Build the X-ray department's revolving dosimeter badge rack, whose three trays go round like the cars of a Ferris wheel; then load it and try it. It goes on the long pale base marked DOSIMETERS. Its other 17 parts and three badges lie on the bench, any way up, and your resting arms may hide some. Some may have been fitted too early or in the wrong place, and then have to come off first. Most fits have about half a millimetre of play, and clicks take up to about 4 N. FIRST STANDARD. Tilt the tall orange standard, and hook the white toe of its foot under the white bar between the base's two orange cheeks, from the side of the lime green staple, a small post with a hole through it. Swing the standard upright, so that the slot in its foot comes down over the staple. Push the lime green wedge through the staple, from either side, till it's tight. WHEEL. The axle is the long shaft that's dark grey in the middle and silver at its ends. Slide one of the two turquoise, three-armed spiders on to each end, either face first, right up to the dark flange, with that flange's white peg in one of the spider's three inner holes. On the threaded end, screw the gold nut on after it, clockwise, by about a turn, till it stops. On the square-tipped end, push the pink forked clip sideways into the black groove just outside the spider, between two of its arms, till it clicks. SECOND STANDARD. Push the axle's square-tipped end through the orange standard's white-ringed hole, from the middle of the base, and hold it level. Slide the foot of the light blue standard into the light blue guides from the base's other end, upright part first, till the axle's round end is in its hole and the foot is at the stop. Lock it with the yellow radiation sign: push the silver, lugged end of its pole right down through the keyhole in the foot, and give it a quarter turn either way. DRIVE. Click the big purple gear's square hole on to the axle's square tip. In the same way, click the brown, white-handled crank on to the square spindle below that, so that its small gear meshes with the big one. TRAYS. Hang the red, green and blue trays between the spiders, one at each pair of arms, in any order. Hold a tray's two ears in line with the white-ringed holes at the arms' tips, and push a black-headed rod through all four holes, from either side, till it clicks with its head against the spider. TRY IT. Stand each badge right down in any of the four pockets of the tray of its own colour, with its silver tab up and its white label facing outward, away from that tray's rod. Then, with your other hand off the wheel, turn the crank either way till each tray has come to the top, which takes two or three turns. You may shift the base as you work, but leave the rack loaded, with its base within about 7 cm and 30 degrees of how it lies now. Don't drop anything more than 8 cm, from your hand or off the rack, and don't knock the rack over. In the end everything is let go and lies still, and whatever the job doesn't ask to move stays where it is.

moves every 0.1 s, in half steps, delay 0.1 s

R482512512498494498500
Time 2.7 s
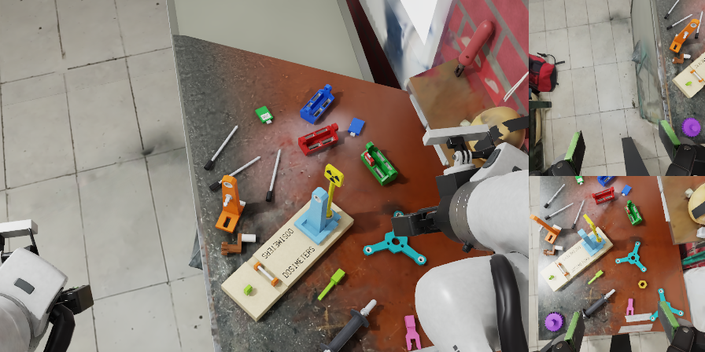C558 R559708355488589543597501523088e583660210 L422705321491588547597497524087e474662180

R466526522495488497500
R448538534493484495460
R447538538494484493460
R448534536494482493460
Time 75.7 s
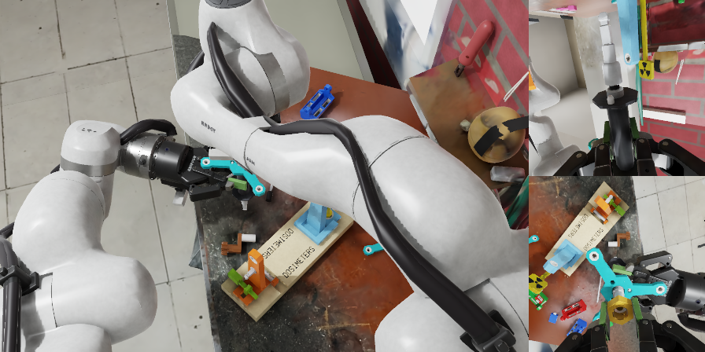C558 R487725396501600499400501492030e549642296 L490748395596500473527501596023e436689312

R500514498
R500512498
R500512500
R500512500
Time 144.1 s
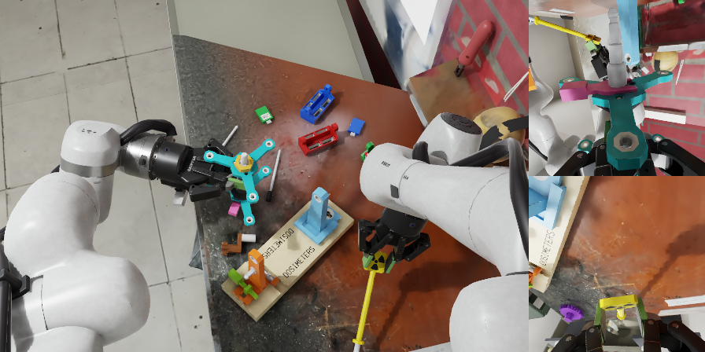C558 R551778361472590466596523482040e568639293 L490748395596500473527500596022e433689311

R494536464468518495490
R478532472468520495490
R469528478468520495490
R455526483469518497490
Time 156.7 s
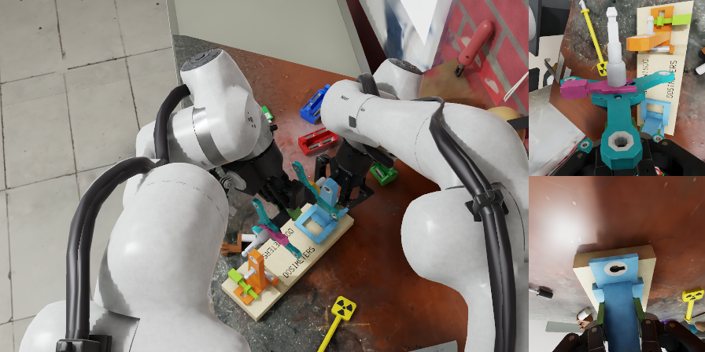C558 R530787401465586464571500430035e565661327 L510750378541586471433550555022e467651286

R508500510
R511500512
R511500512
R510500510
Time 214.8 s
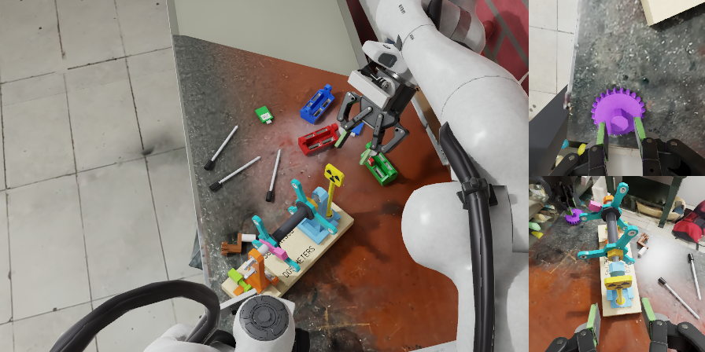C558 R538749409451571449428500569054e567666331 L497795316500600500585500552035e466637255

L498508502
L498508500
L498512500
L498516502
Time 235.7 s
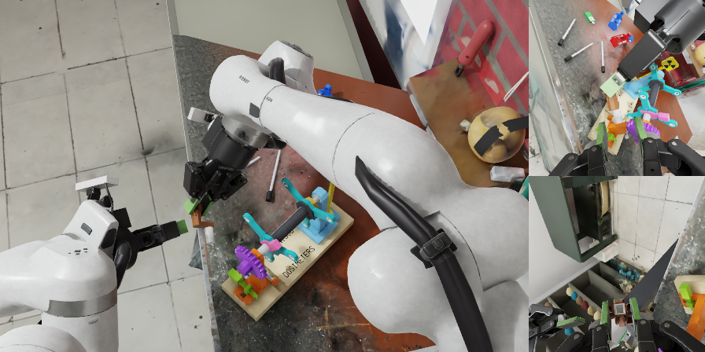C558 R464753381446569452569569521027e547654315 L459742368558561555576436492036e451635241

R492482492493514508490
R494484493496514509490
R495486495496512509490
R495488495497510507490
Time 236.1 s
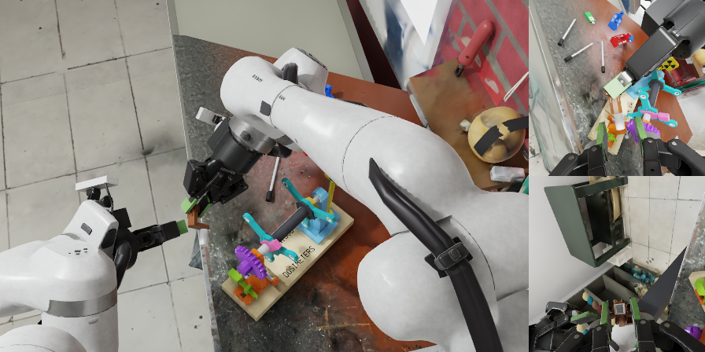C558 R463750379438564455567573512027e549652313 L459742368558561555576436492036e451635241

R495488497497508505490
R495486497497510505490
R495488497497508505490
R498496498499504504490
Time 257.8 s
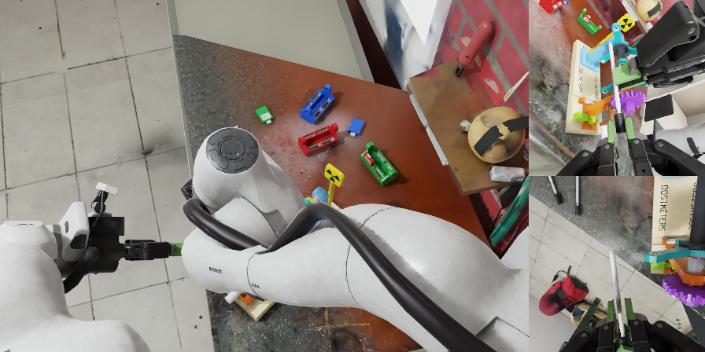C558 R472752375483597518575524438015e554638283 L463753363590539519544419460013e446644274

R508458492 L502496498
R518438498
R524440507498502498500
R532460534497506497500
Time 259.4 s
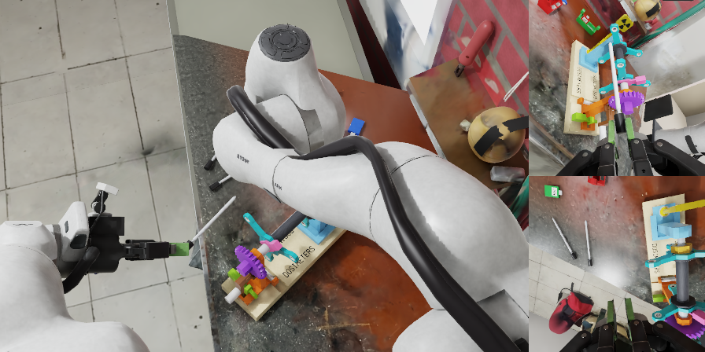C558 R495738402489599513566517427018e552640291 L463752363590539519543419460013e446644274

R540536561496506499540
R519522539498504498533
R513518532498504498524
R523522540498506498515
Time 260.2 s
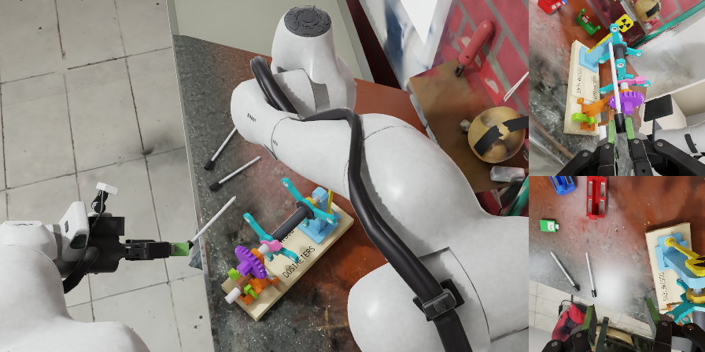C558 R507748419493599510561512421061e545648305 L463752363590539519543419460013e446644274

R537540557495508497500
R521526538
R512526528498502500500
R517536529496504501500
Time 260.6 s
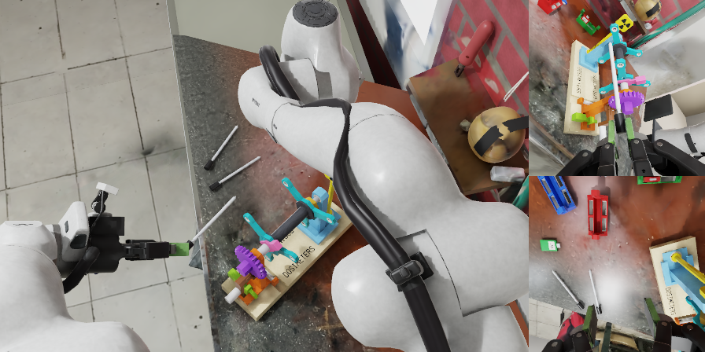C558 R512754427495600508558510419061e542654312 L463752363590539519543419460013e446644274

R530558545496508499500
R515538533
R507530525498502500500
R512536528498504500500
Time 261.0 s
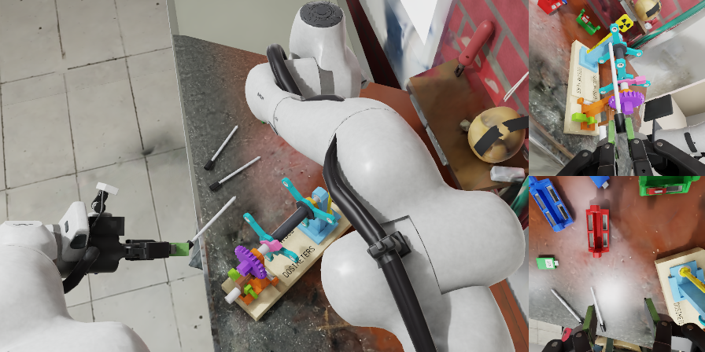C558 R516763433496600506554507416061e540661319 L463752363590539519543419460013e446644274

R527562541496508499500
R515544530
R508532527498502500500
R514536528498504500500
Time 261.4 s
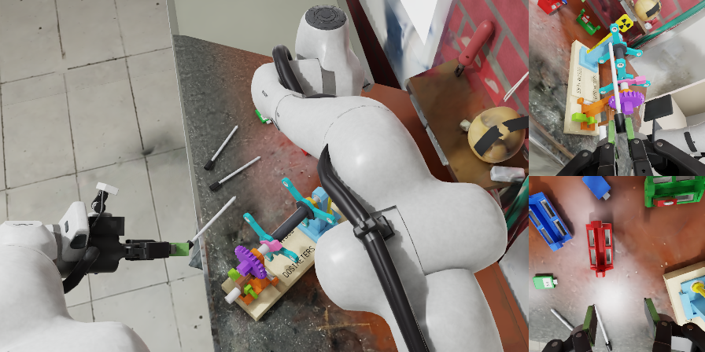C558 R520772439497600504551505414061e540668326 L463752363590539519543419460013e446644274

R527562541496508499500
R515546530
R505528523498504500500
R506522519
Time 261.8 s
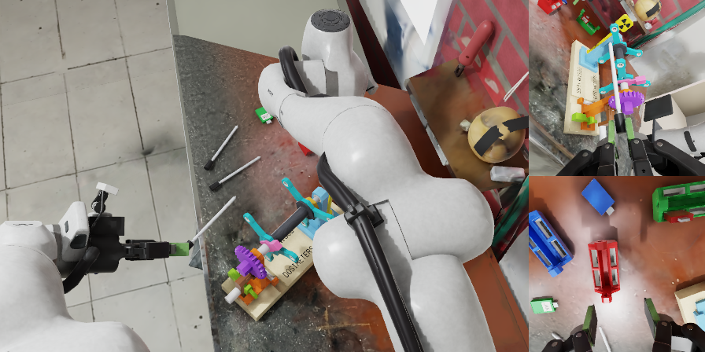C558 R524781445498600502548503412061e540676332 L463752363590539519543419460013e446644274

R518538525498504498500
R513536524
R504520518498502500500
R500510510
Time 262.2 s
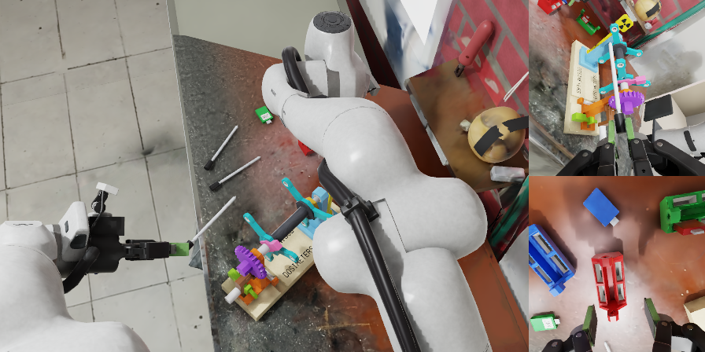C558 R527787449500600501546501411061e540682335 L463752363590539519543419460013e446644274

R504512509
R502512510500502500500
R502514510
R504514509
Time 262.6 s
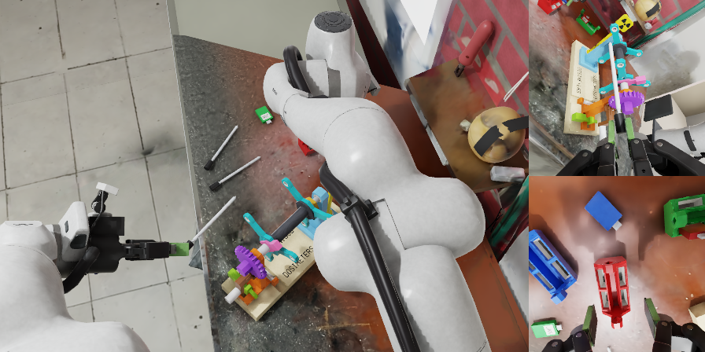C558 R528789450500600500545500411061e541685337 L463752363590539519543419460013e446644274

R504514509498502500500
R504512509
R499506506
R499502504
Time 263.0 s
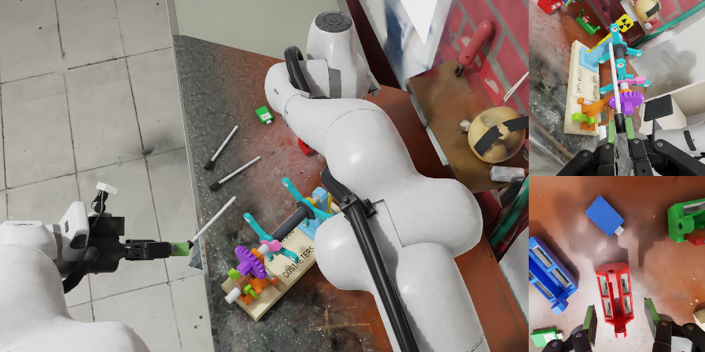C558 R530792452500600499544499410061e541687338 L463752363590539519543419460013e446644274

hold
hold
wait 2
R498518500
R496530501
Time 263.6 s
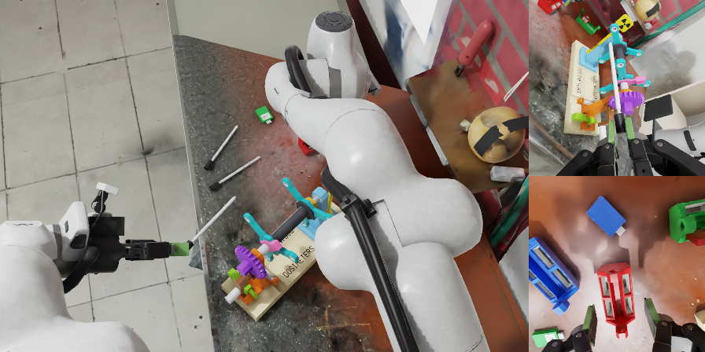C558 R529792451500600499544499410061e541688339 L463752363590539519543419460013e446644274

R497528503
R497520505
R498514502
R498520502
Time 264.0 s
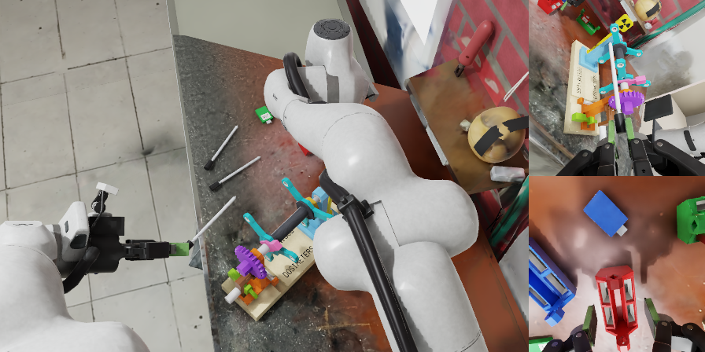C558 R529797451500600499544499410061e541691340 L463752363590539519543419460013e446644274

R499518504
R499508504
R498506502
R498512502
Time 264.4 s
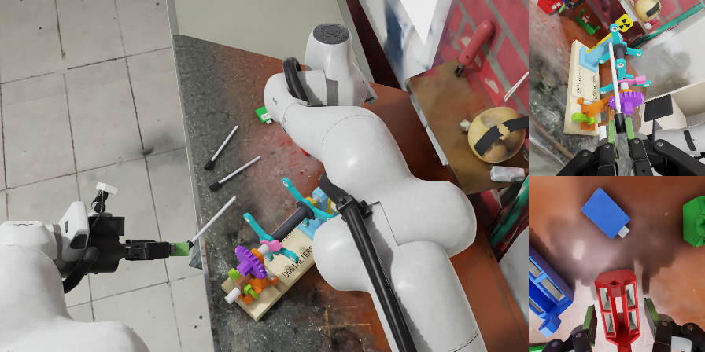C558 R529800452500600499544499410061e541693340 L463752363590539519543419460013e446644274

R498518502
R500512502
hold
R498496502500500502460
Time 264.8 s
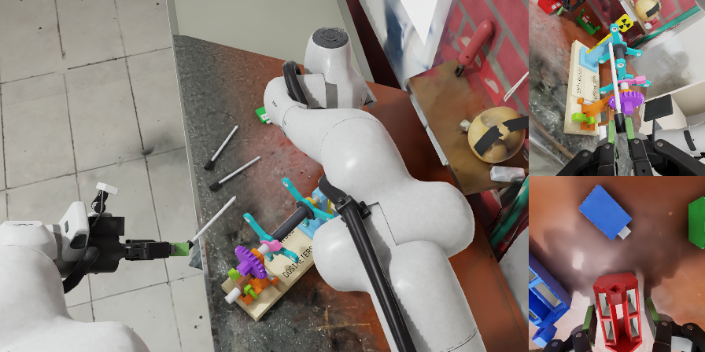C558 R529802452500600499544499410061e541694341 L463752363590539519543419460013e446644274

R500498500500500502460
R500500500500500500460
R500500500500500500460
R498500500500500500460
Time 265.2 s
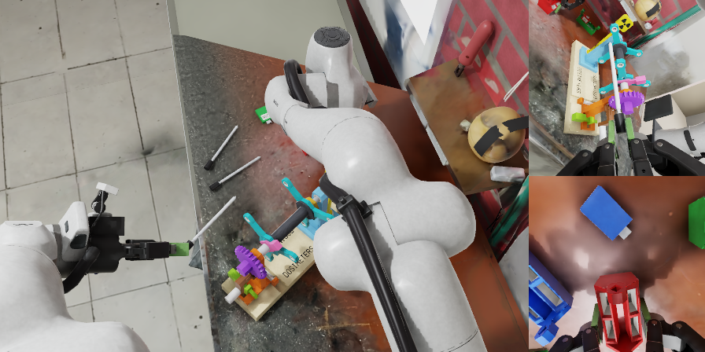C558 R529802452499600499544500410045e542694341 L463752363590539519543419460013e446644274

R500500500500500500460
R500500500500500500460
hold
R500476500 L491498477498502502490
R498454498 L482496453499504504490
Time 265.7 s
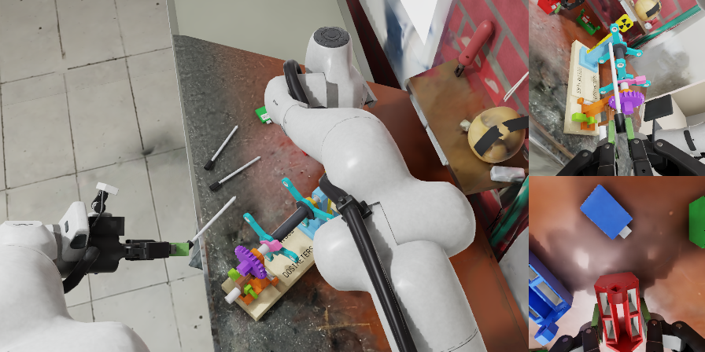C558 R528801452499600500544500410045e541692340 L462753362590539518543419460013e446643272

R484438483500496500490 L488500433497506507490
R470444468500494498490 L499506431495508507490
R478472474 L506510460497506505490
R476476475500496498490 L511506495
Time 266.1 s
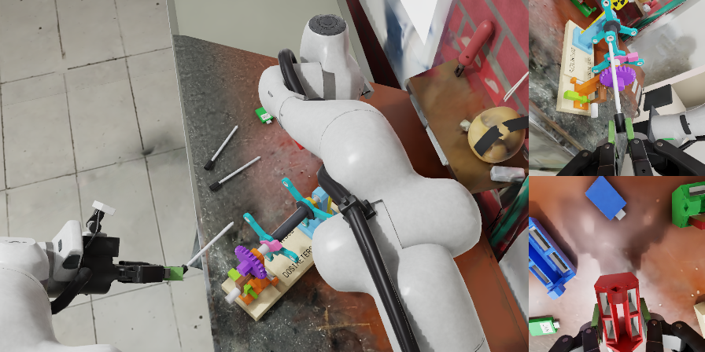C558 R523790448499600500546500411045e540684336 L461753349589544514545420460013e446641267

R473472471500492500490 L519506514
R456456458500490500490 L529510518498502502490
R471468471 L517508513
R481478471500496500490 L504502507
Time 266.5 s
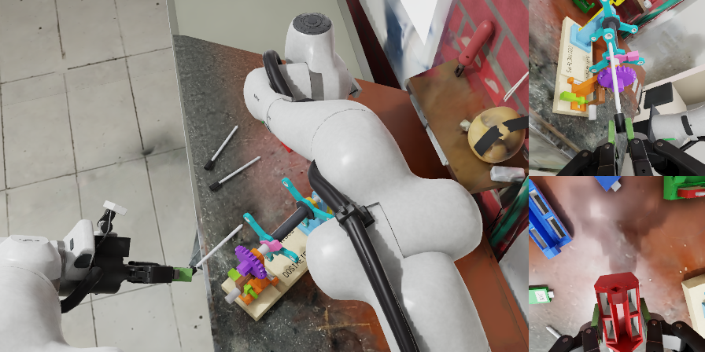C558 R516783442499600499551500414045e537677331 L466754352589545512546421460013e447641267

R477476468500492500490 L496500501
R455458454500490500490
R470470468
R483480469500496500490
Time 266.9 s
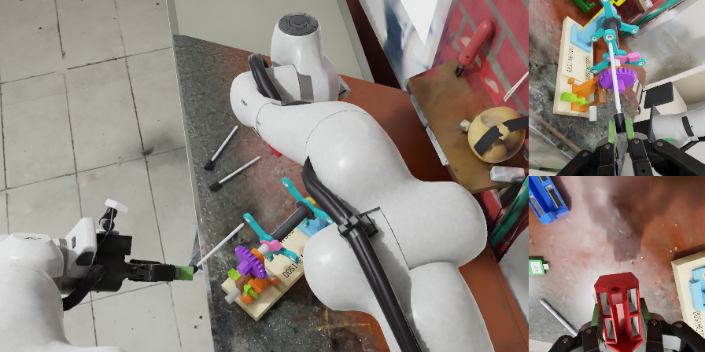C558 R509777435499600499555500417045e536670325 L465754352589545513546421460013e447641267

R480476463500492500490
R460460447500490500490
R472472463
R483482467500496500490
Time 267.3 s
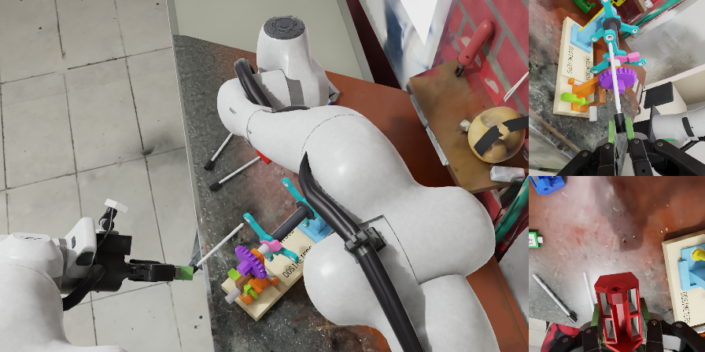C558 R503771427499600499560500420045e536663319 L465754352589544513546421460013e447641267

R480476463500492500490
R462460447500490500490
R476472464
R486482466500496500490
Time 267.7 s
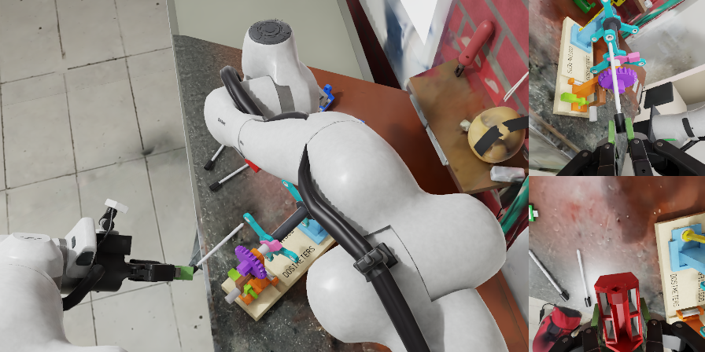C558 R497765419498600499564500423045e536658313 L465754352589544513546421460013e447641267

R485480458500492500490
R468464439500490500490
R481474459
R490484463500496500490
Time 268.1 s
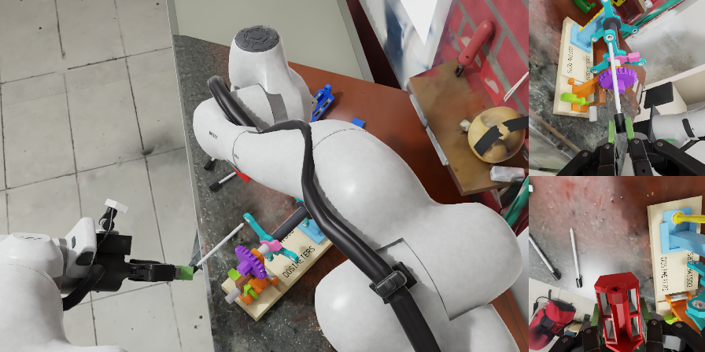C558 R492760410498600498568500426045e538652307 L465754352589544513546421460013e447641267

R486482456500492500490
R473468440500490500490
R483476459
R508502472
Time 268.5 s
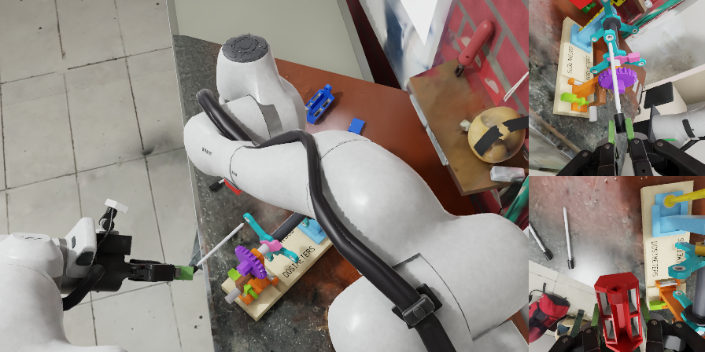C558 R488756401498600498571500430045e540648302 L465754352589544513546421460013e447641267

R519516473500498500490
R516512470
R511504475
R507504486
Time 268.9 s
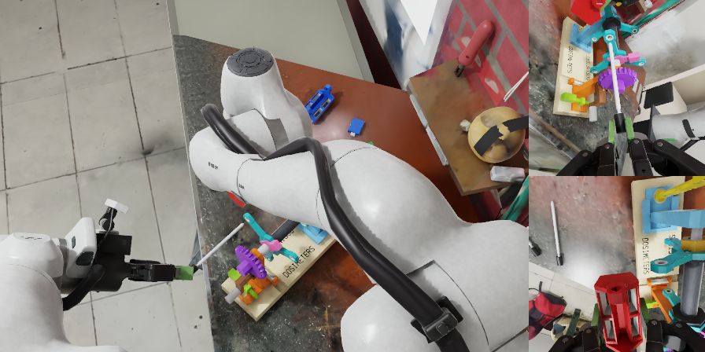C558 R491758395498600497572500431045e543646299 L465754352589544513546421460013e447641267

R508506492
R508506492
R512506491
R512508491
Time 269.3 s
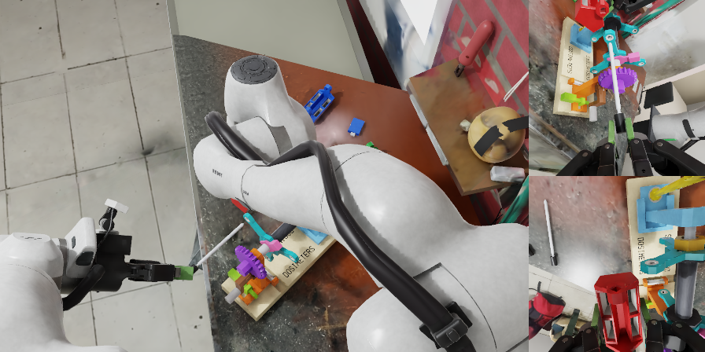C558 R493760393498600497572500431045e544645298 L465754352589544513546421460013e447641267

R510508492
R509506494
R505502497
hold
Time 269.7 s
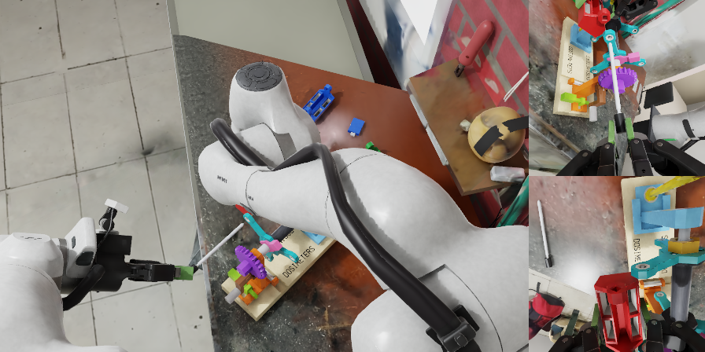C558 R494761392498600498572500430045e545644297 L465754352589544513546421460013e447641267

hold
hold
R508504500502496498490 L503500503
R514508497503494497490 L503502505502500498490
R513508495505490495490 L504502507
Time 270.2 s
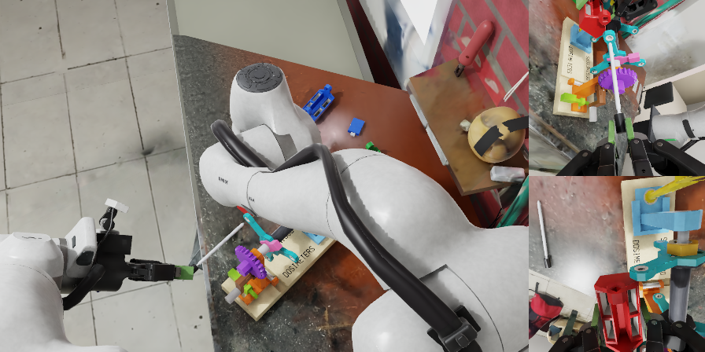C558 R495762392499600498573499432045e545644297 L465754352589544513545421459013e447641268

R511506495507486494490 L504504507
R505502497505490497490 L503500505
R503502497
R501500496
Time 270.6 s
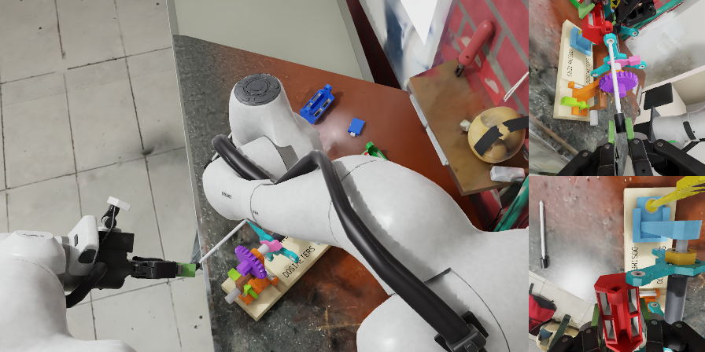C558 R497763391501600502578500437045e546644296 L466755353589543513545420459013e447642269

R497500495
R498502492
R501502494498504500490
R505504493496506501490
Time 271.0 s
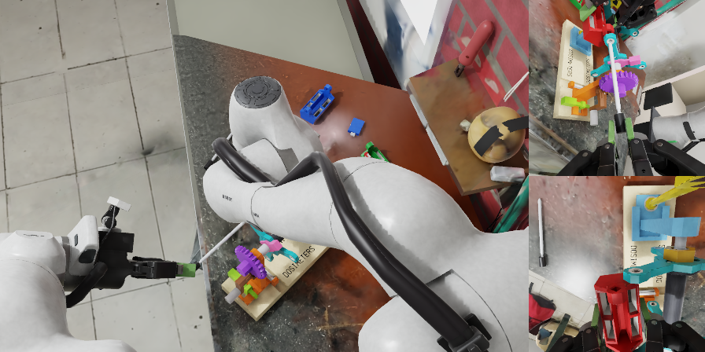C558 R497763390501600502577500437045e546643295 L466755353589543513545420459013e447642269

R507506492495508503490
R507508492497508505490
R508508492497508505490
R507506492497506503490
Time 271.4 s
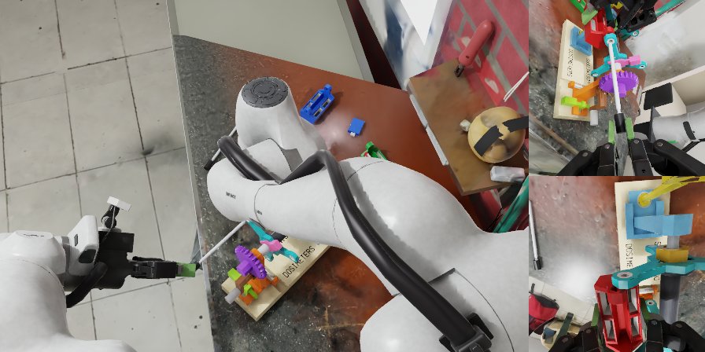C558 R498764389499600499574500433045e546643295 L466755353589543513545420459013e447642269

R507504494497506503490
hold
hold
hold
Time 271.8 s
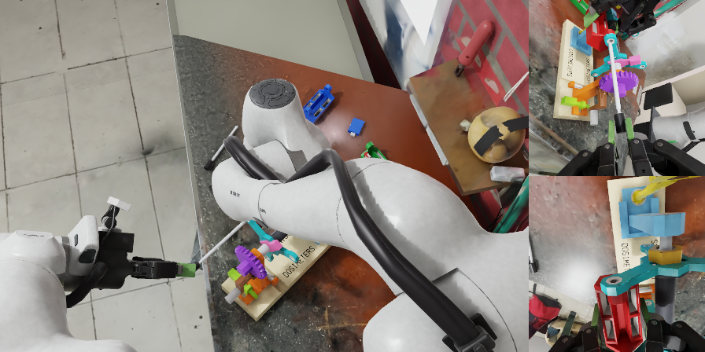C558 R499765388498600498572500431045e547643295 L466755353589543513545420459013e447642269

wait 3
L505500503
L508500507
L510500508
L508500510
L508500510
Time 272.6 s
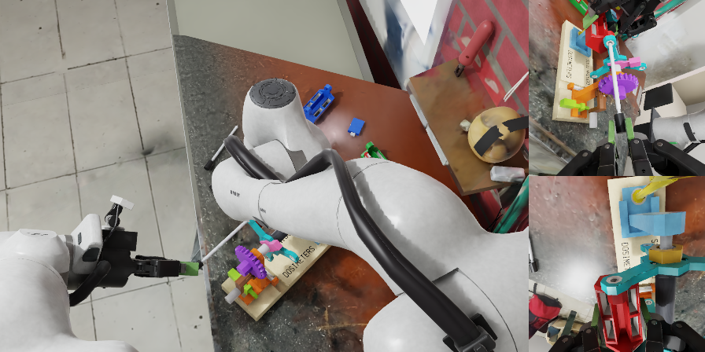C558 R499765388498600498572500431045e547643295 L468755354589543513545420459013e448642269

L509500512
L509502512
L509502512
L509502512
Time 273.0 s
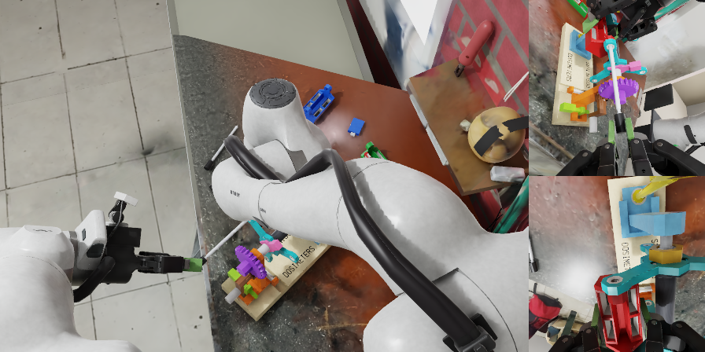C558 R499765388498600498572500431045e547643295 L469754356589544513545420459013e448642270

L509502512
L511502512
L511502512
L509502512
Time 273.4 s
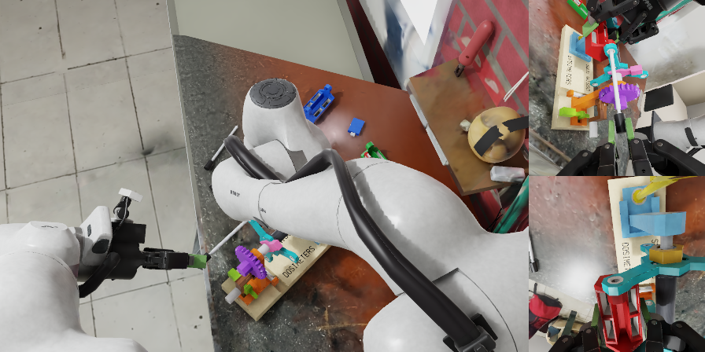C558 R499765388498600498572500431045e547643295 L471754358589544513545420459013e449642271

L509502512
L509502514
L509502514
L509502512
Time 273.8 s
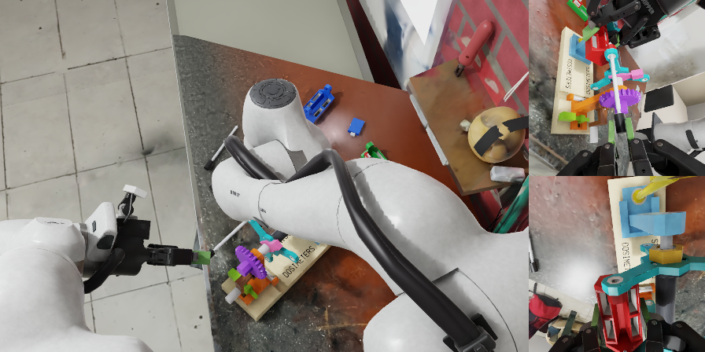C558 R499765388498600498572500431045e547643295 L473755360589544513545420459013e449643272

L509502512
L509502512
L509502514
L509502514
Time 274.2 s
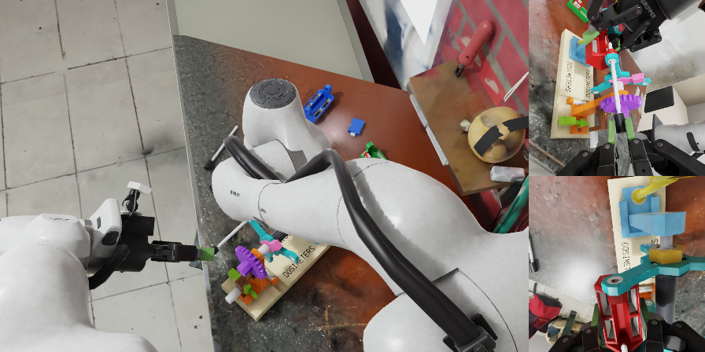C558 R499765388498600498572500431045e547643295 L474755362589544513545420459013e450643273

L509502514
L509502512
L509502512
L509502512
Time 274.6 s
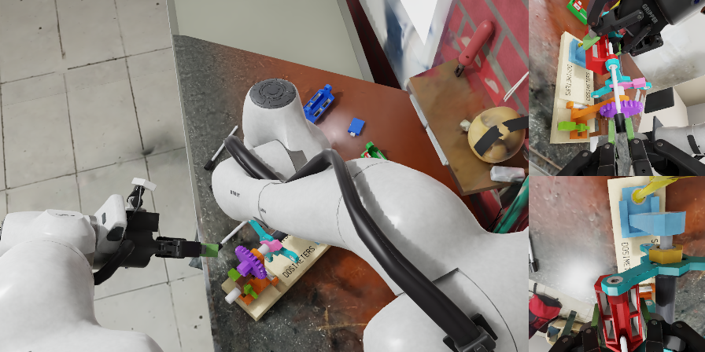C558 R499765388498600498572500431045e547643295 L476755363589544513545420459013e450643274

L511502514
L511502514
L509502514
L509502512
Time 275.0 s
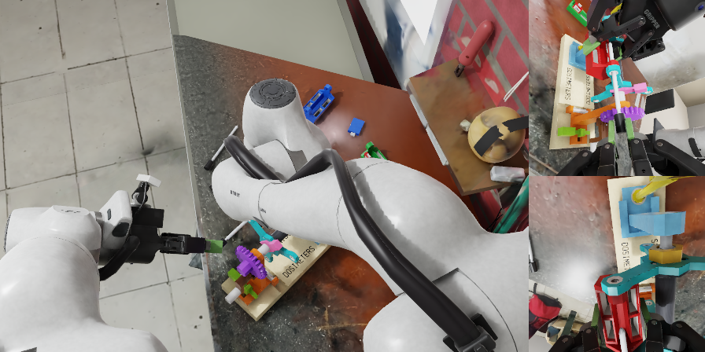C558 R499765388498600498572500431045e547643295 L478755365589544513545421459013e451644274

L509502512
L509502512
L509502512
L509502514
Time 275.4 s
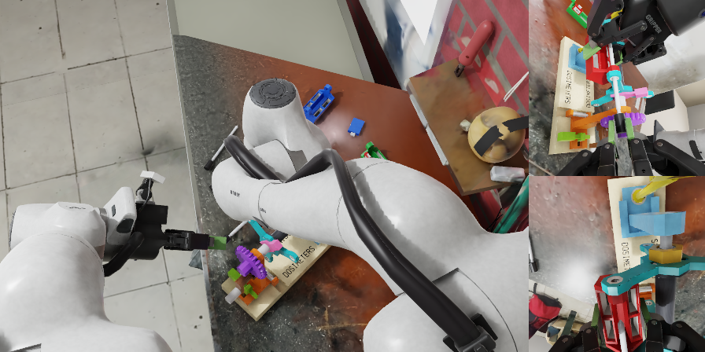C558 R499765388498600498572500431045e547643295 L479755367589544513545420459013e451644275

L511502514
L511502514
L509502512
L509502512
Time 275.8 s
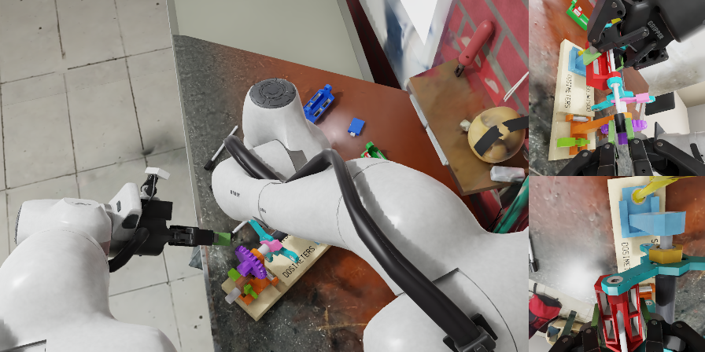C558 R499765388498600498572500431045e547643295 L481755369589544513545421459013e452645276

L509502512
L511502514
L511502512
L509502512
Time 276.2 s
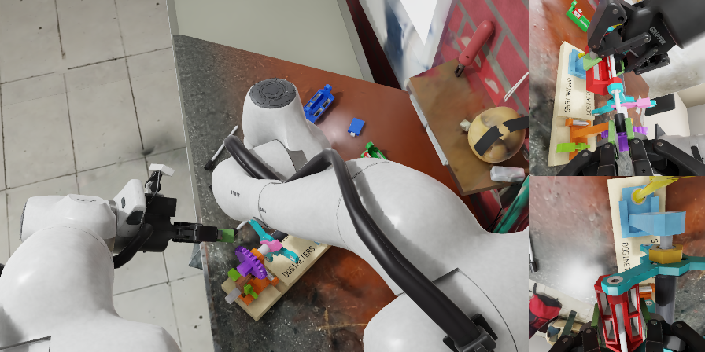C558 R499765388498600498572500431045e547643295 L483755371589544513545421459013e452645277

L509502512
L509502514
L511502514
L511502514
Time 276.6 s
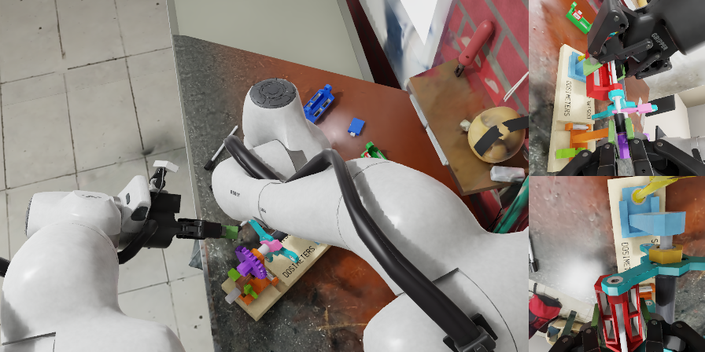C558 R499765388498600498572500431045e547643295 L485755372589544513545420459013e453646278

L509502512
L509502512
L509502512
L511502514
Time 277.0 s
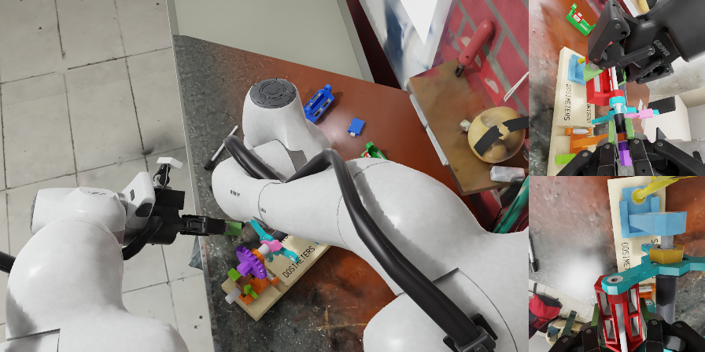C558 R499765388498600498572500431045e547643295 L486755374589544513545421459013e453646279

L514502515
L514502517
L514500515
L506500509
